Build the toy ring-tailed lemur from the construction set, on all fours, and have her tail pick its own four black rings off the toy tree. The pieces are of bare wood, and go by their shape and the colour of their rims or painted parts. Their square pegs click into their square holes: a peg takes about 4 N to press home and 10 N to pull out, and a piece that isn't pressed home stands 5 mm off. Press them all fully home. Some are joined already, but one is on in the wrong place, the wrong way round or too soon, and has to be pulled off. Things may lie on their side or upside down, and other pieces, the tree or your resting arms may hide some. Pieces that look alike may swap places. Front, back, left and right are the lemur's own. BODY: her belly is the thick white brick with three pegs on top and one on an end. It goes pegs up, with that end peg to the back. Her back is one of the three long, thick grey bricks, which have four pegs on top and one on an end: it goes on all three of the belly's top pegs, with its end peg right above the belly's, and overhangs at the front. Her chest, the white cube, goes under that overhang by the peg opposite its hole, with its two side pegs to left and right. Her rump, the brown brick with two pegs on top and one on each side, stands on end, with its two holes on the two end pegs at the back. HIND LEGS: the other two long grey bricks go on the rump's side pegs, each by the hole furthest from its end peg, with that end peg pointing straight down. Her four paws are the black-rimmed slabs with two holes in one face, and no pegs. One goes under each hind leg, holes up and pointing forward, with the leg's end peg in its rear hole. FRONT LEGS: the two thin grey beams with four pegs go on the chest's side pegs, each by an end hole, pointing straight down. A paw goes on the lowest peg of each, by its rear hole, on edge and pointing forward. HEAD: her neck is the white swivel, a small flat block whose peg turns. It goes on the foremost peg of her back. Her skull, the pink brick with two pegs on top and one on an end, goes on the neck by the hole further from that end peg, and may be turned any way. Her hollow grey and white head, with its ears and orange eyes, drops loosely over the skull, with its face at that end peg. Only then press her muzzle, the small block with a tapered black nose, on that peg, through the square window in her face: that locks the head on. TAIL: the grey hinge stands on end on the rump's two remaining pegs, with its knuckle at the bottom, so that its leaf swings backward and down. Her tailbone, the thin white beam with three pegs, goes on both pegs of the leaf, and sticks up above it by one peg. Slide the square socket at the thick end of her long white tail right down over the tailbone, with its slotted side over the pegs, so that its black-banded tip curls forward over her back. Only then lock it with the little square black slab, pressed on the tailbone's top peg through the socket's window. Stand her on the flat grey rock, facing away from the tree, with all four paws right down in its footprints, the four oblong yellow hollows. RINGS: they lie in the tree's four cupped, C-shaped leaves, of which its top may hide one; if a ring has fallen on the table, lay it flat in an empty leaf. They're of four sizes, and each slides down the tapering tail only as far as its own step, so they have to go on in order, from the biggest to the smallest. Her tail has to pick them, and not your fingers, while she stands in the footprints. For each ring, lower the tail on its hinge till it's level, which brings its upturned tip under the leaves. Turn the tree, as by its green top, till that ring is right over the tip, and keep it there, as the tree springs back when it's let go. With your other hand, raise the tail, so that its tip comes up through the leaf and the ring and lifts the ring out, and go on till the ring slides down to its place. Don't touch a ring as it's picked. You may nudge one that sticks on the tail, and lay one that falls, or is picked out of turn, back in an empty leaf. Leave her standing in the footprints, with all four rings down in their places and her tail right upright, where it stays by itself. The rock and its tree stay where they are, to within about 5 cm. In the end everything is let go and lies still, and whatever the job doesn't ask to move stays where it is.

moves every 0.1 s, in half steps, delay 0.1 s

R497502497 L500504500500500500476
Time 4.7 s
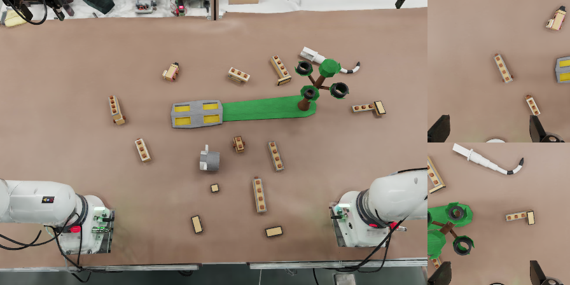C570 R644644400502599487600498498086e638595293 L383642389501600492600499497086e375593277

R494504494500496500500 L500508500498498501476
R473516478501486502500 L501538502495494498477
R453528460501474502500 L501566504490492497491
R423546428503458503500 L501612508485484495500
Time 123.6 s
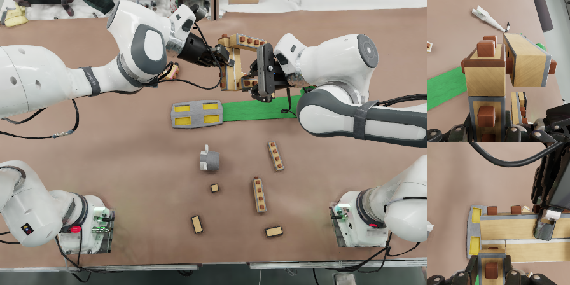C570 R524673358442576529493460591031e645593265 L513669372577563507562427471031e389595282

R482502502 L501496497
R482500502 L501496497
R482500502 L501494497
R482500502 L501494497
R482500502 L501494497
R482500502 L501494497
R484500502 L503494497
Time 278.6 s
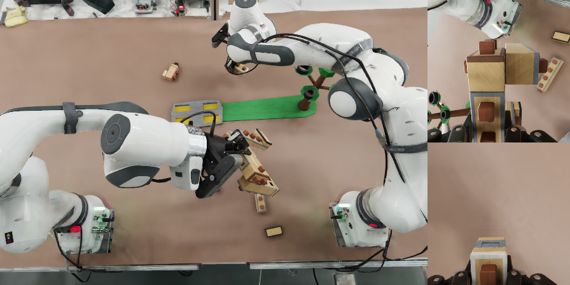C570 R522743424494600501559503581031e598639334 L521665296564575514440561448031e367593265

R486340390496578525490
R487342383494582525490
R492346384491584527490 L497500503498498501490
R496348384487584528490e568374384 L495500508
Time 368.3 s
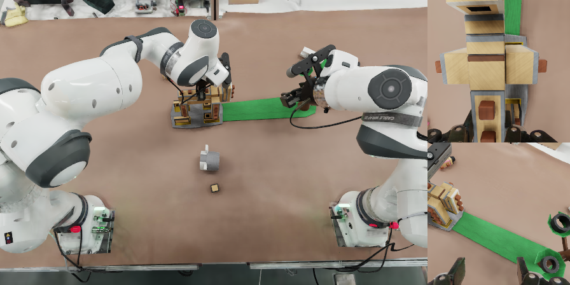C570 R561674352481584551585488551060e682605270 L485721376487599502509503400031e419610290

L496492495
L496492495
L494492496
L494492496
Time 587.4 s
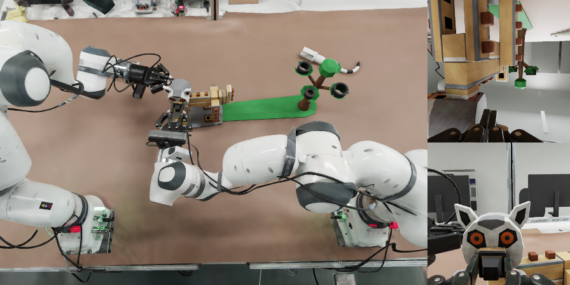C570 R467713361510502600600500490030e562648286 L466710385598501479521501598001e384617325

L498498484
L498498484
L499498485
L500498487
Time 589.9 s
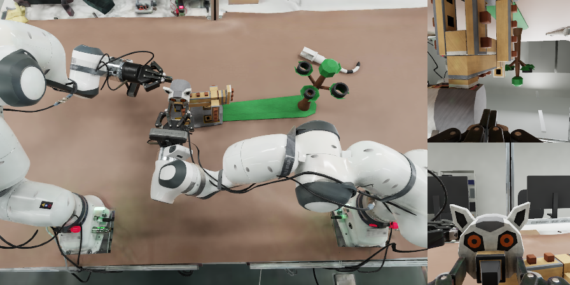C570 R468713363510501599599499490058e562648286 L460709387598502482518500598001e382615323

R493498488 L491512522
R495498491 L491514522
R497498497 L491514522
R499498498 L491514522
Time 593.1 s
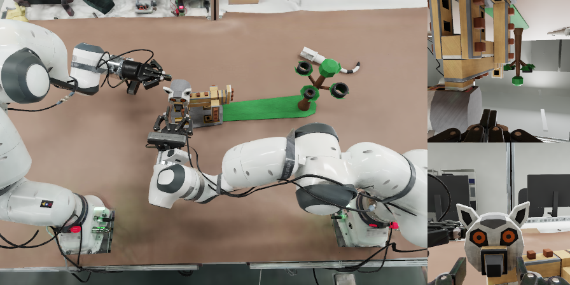C570 R467712358510502599599499490058e561648284 L459710390598500479521500598001e381619327

R528458449488502490500
R552432473481504483500
R585394512472504476507
R615368541466502472507
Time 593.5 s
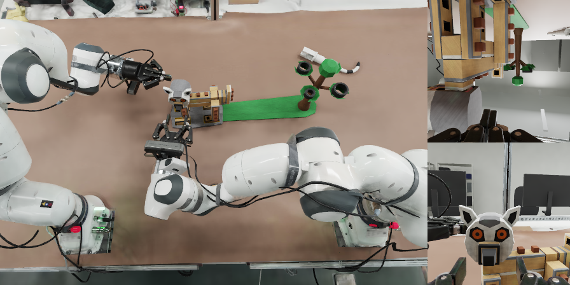C570 R469709350514506599599493487058e563643282 L459710390598500479521500598001e381619327

R638354558460500472507
R652354562457496471500
R660358554458494473500
R665364544458492473500
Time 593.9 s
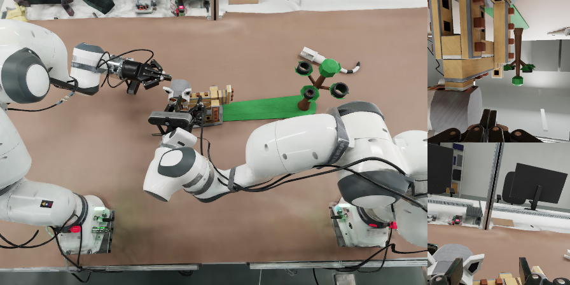C570 R484688359522523595596476484064e577622286 L459710390598500479521500598001e381619327

R666372535461488476500
R665374531462488478500
R666380529465486479500
R668382528465486481500
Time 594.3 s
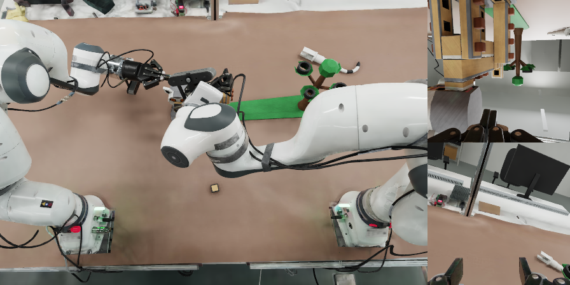C570 R505666367525541588591460492065e600603285 L459710390598500479521500598001e381619327

R669400536463484481500
R670418546462484482500
R675450564460482485500
R676478579458482485500
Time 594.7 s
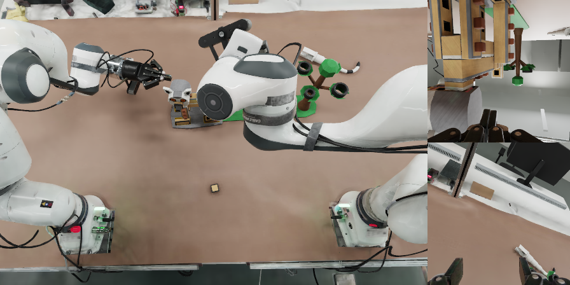C570 R528650374526557578587451507065e621594278 L459710390598500479521500598001e381619327

R678504586458478490500
R677518589458476490500
R679522582460474495500
R680522573461474497500
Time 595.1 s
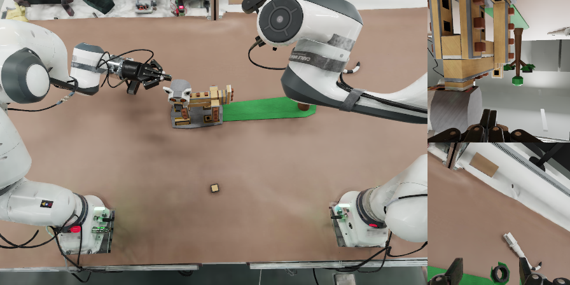C570 R554647390524574563582449528065e634592275 L459710390598500479521500598001e381619327

R676526563463472503500
R674530556463470505500
R657554558469470507500e542502487
R643574559472470510500e525502499
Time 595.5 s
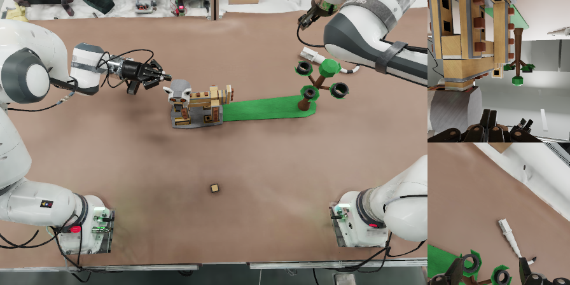C570 R581651403516586548576458550065e642592275 L459710390598500479521500598001e381619327

R620606565479472512500
R604630570481474511500
R592650577483476511500
R586660584484476510500
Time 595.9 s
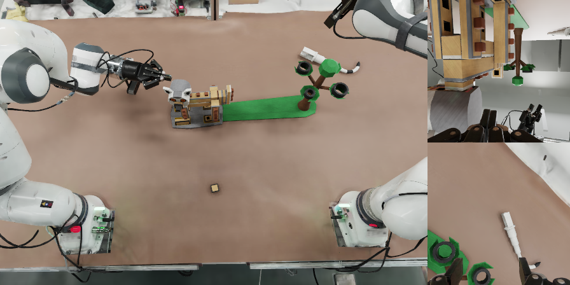C570 R600664413503593536570472566065e643593279 L459710390598500479521500598001e381619327

R587662586487478511500
R590662584490478512500
R596660582492478514500
R600658583494478513500
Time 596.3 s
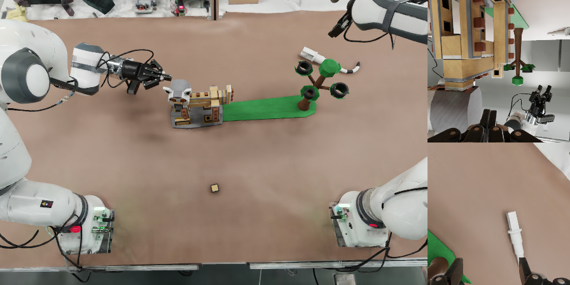C570 R613688425489596527562485577065e636595292 L459710390598500479521500598001e381619327

R602656582496478512500
R604658581496478512500
R590658572497480510500
R576656557495484510500
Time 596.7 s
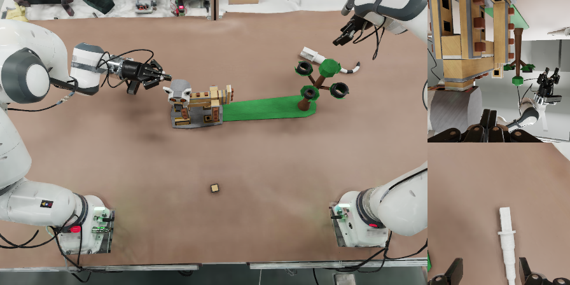C570 R627711436477594524552491585065e627603310 L459710390598500479521500598001e381619327

R549642540495490508500
R527628526496494508500
R510600516498498505500
R503578508
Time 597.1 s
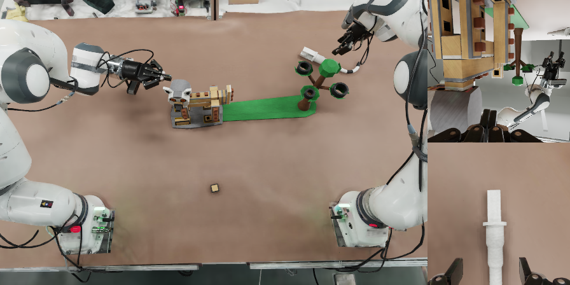C570 R634733442472594520546495588065e625614326 L459710390598500479521500598001e381619327

R506546504
R510526503
R515510501
R516504498
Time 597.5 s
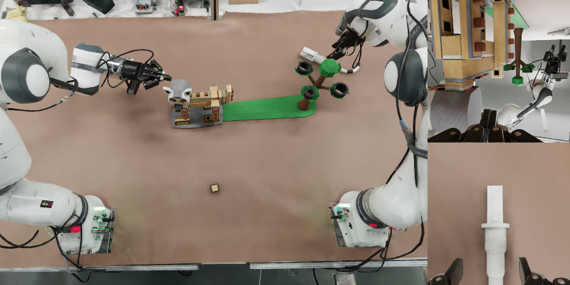C570 R633740443471594519545496589065e624618330 L459710390598500479521500598001e381619327

R518504498
R518506496
R517508494
R517508494
R515508495
R515508495
R515508495
R517508494
R517508494
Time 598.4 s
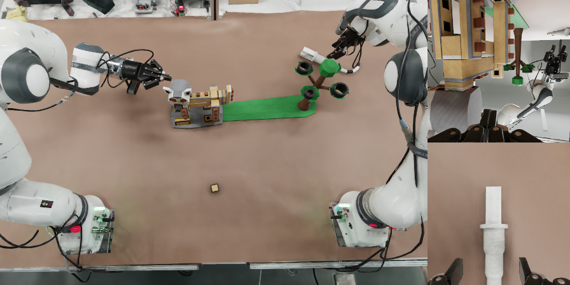C570 R633740443471594520545495589065e625618331 L459710390598500479521500598001e381619327

R514506493
R512506493
R510506492
R508506493
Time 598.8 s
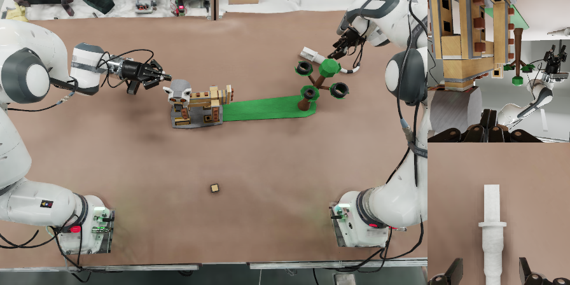C570 R634740443471594520546495589065e625618331 L459710390598500479521500598001e381619327

R508506493
R511506494
R511506494
R511506494
R511506494
R511506494
R510504492
R507504491
R503504490
R499502492
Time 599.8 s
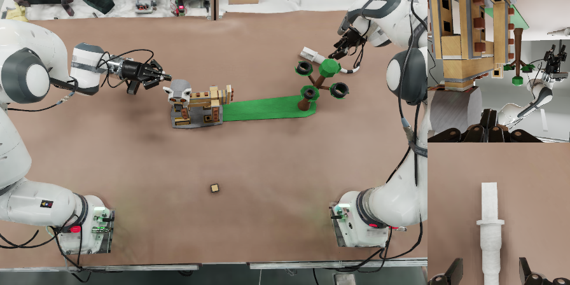C570 R635741444471594520547495588065e626619331 L459710390598500479521500598001e381619327

R499502492
R499500492
R500500494
R500500494
R493522498
R485546501
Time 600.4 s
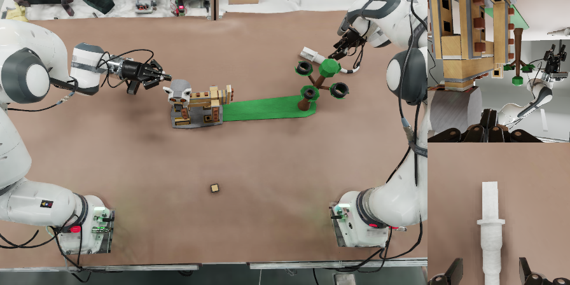C570 R635741443471594520547495588065e626619331 L459710390598500479521500598001e381619327

R482564504
R485568505
R488562509
R494538513
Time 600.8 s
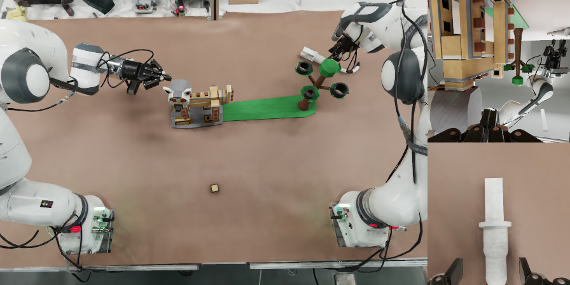C570 R632749443471594520547496588065e625622334 L459710390598500479521500598001e381619327

R495524517
R494516519
R494514519
R494516519
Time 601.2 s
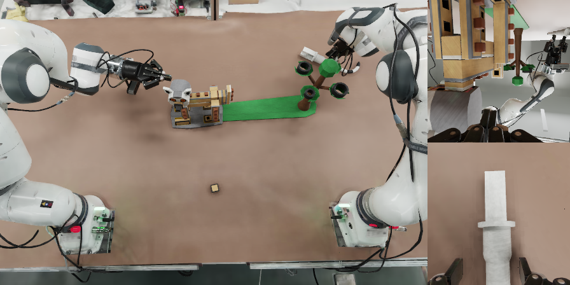C570 R631754443471594520547496588065e624625336 L459710390598500479521500598001e381619327

R495514517
R497516516
R495516517
R497514514
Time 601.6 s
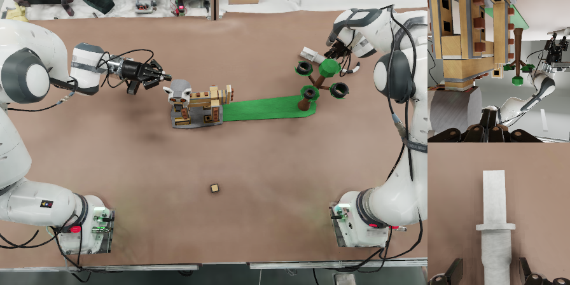C570 R630757444471594520547496588065e624626337 L459710390598500479521500598001e381619327

R497510514
R498508513
R498504513
R498502513
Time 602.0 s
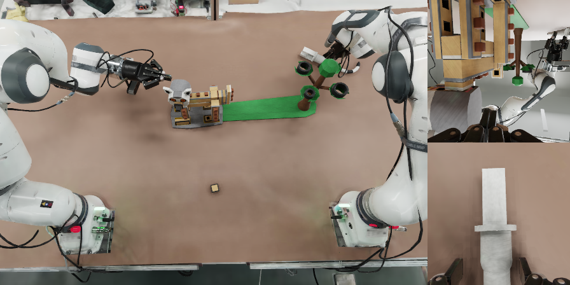C570 R630758444471594520547496588065e624628338 L459710390598500479521500598001e381619327

R498500513
R500500513
R500500511
R500502506
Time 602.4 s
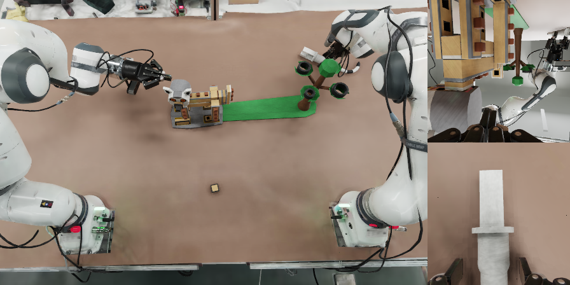C570 R629758445471594520547495588065e624628338 L459710390598500479521500598001e381619327

hold
hold
hold
R498498501500500500460
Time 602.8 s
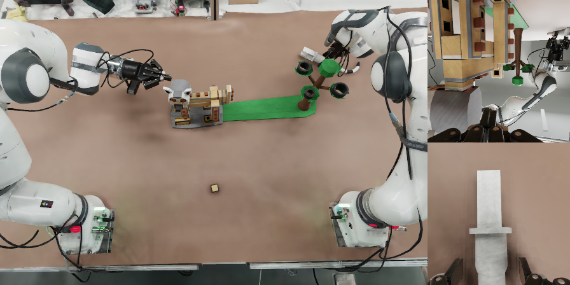C570 R630759446471594520547495588065e624629339 L459710390598500479521500598001e381619327

R500498500500500500460
R499500498500500500460
R499500498500500500460
R499500498500500500465
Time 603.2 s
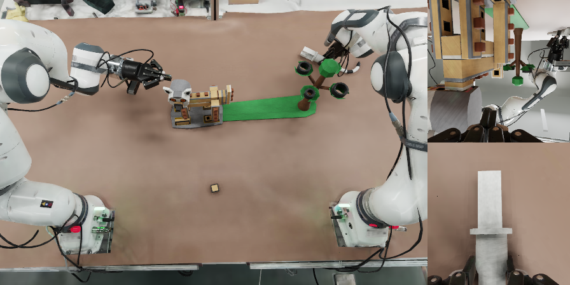C570 R630759446471594521547495588035e624629339 L459710390598500479521500598001e381619327

R499500498500500500465
R499500498500500500465
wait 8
R499496498
R499494498
R499476498
R499458498
R492428501501498497490
